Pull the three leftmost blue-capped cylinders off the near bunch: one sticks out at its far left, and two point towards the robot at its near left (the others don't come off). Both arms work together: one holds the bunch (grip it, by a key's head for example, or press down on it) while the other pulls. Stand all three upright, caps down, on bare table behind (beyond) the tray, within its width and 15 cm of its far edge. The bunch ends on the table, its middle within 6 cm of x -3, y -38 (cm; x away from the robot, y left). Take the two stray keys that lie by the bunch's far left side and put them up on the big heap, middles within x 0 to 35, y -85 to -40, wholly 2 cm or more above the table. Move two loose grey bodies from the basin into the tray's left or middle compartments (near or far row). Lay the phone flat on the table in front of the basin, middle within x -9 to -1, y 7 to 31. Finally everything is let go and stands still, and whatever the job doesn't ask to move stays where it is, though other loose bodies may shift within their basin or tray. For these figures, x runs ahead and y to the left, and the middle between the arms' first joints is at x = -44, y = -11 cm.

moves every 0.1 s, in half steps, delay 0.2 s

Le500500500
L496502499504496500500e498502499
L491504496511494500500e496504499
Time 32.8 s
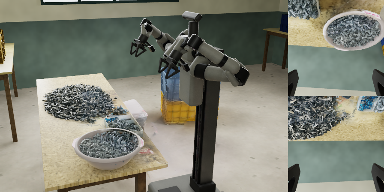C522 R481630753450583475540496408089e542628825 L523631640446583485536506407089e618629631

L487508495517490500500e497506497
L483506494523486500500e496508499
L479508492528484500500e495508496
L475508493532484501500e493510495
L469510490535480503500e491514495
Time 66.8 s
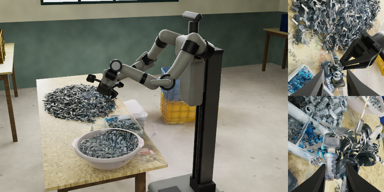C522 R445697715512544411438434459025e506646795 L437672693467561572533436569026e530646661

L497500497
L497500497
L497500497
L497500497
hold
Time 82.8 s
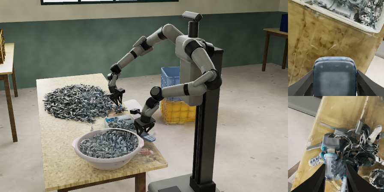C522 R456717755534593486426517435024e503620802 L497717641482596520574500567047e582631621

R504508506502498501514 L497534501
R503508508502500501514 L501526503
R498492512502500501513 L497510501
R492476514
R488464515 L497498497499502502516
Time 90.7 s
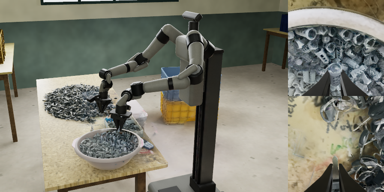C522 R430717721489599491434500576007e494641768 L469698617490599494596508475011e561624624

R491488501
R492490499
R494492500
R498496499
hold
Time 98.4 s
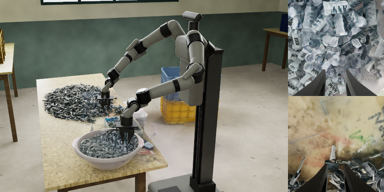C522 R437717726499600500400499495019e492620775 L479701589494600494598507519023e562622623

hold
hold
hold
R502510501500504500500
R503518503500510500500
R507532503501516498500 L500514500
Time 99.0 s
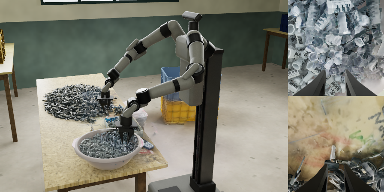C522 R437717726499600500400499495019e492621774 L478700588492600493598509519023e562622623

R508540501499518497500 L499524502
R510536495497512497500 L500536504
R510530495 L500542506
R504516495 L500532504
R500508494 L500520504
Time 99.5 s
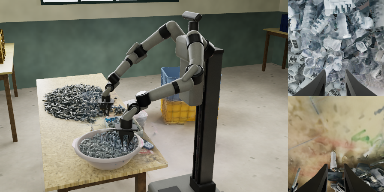C522 R437725728499600501400499506019e492626773 L478705588492599493598509519023e561624624

R500504494 L497510501
R500504494 L496508500
R500506496 L499510504
R498506495 L499510504
R498504495 L499506502
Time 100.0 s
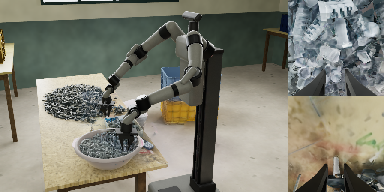C522 R438727728500600501400500507020e492627772 L478709588492599493598509519023e560627625

R500504496
R500504496499498502486 L499500502499500502484
R500504494499498502486 L499500502499500502484
R501500496499498502493 L501502503500500500494
hold
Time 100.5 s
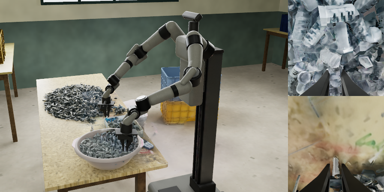C522 R438727728500600501400500507007e492628772 L477710589491599493598510518012e559628625

hold
hold
R503494497 L503488499500500500504
R502488494 L502474501
R499486485 L502456505
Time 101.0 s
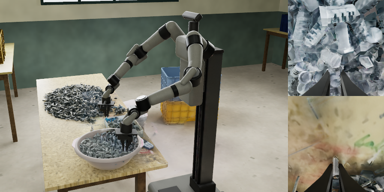C522 R438727728499600501400499507007e492627772 L478710589492599493598510518012e560627625

R497484473 L501442509
R497462475 L502446507
R500440478 L504456506
R497440492 L507480505
R494452498 L506494502
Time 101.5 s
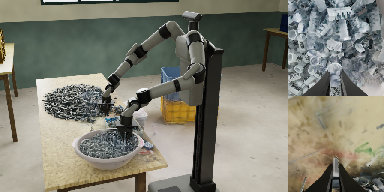C522 R438721723499600501400499505007e492626771 L478699590490599493598511518012e564622623

R503476499
R504492500
R504498500
R504498500 L501500503
R503498499
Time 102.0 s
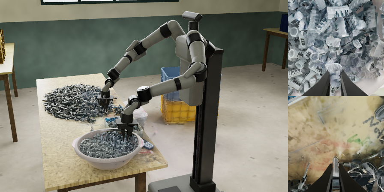C522 R437715723498600501400498506007e491621772 L478698590491599493598510518012e565621622

R504498500
hold
hold
hold
hold
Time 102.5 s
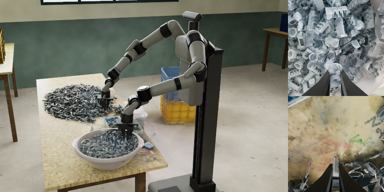C522 R438715723499600501400499506007e491620773 L478698590491599493598510518012e565620622

hold
R498486506 L501492515
R495470509 L501484530
R480456531500494500500 L502466563501502498500
R470450551499488502500 L503456581
R447468587501476503500 L504466607501500498500
R433486612501468503500 L508482619501500496500
R428496626503466503500 L511500628
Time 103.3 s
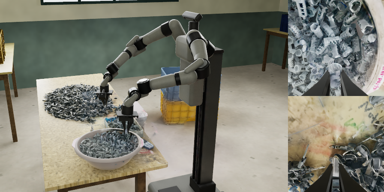C522 R433706731500600499400500496007e492614778 L478691608492599494598509519012e568616621

R430498632504468501500 L510510630503500497500
R435498612502470501500 L508510630503500497500
R447504599500472500500 L503506632
R476528557501482498500 L501506636503504499500
R496546522501492498500 L501506636
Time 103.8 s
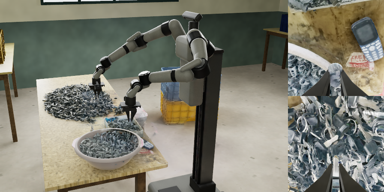C522 R417704758499600500405499470008e493611784 L482693638497600497598504520012e567617622

R509546488499494497500 L501506636503502499500
R506534485 L501506637
R498514495 L492528626503502499500
R496504500 L485552616
R497504501501498503510 L482570575
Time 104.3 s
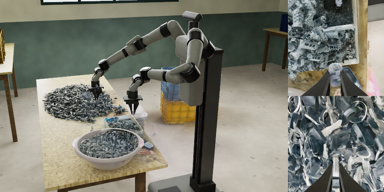C522 R415711763501600500406501465008e492616782 L483697675500600499598501519011e554626630

R498504499501498503510 L488580549
R500488500500498500507 L486574518
R500474500 L494572510
R499462502 L497554507
R497454497 L496538505
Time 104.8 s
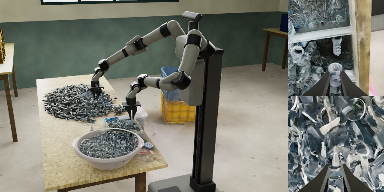C522 R415711764500600500406500465016e492616782 L481714685501600499598499520011e547636639

R499470497 L493516502
R500488500 L491502501
L489498500500502504514
R503500497 L490498498500502504512
R503500497 L492498499500500504508
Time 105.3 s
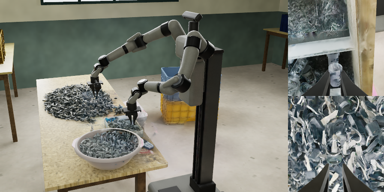C522 R414704764499600500407499464016e493612785 L482720685502600500598498519015e547641641

R503500497 L494498500
L494498500
L496498499
L498488499
L500478500
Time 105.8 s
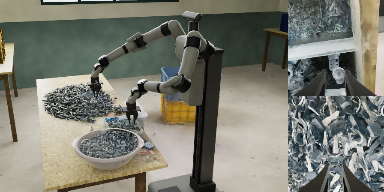C522 R415704764500600500407500464016e493612785 L481720685500600500598500519022e547641641

L501462498
L502448494
L503454497
L507468498
L511488498
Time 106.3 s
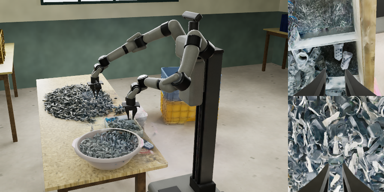C522 R415704764500600500407500464016e493612785 L479712686497600500598503518022e547637640

L513500501
L513504501
L513504501
L513504501
L513504501
L506502500
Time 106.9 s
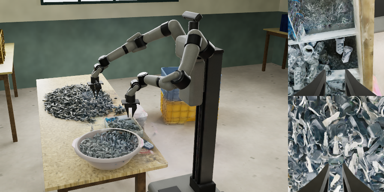C522 R415704764500600500407500464016e493612785 L479709685498600500598502519022e546635639

hold
hold
hold
R500482500 L502484501
R500466500 L502466501
R506432507 L509434505
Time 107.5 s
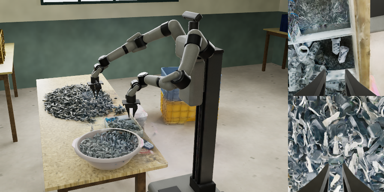C522 R416704763501600500407501464016e494610786 L481708686500600500598500519022e546633638

R516408515 L519414507
R514420518 L519428505
R507440520 L515450501
R508474514 L511482500
R505496508 L504496500
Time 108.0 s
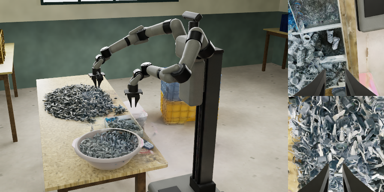C522 R418688764500600500407499464016e497601792 L484693687499600500598501519022e546626635

R500502504
hold
hold
hold
hold
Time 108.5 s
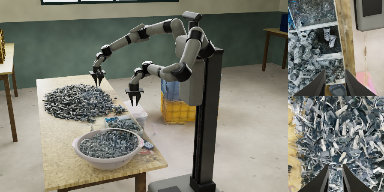C522 R419686765499600500407500464016e498599793 L485691687499600500598501519022e547624635

hold
hold
hold
hold
hold
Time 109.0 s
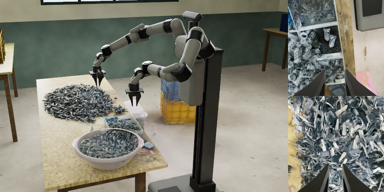C522 R419686765499600500407500464016e498599793 L485691687499600500598500519022e547624635

hold
hold
hold
hold
hold
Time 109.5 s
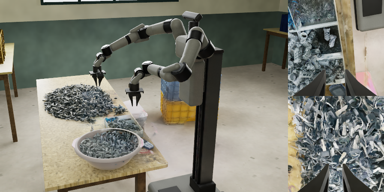C522 R419686765500600500407500464016e498599793 L485691687499600500598500519022e547624635

done
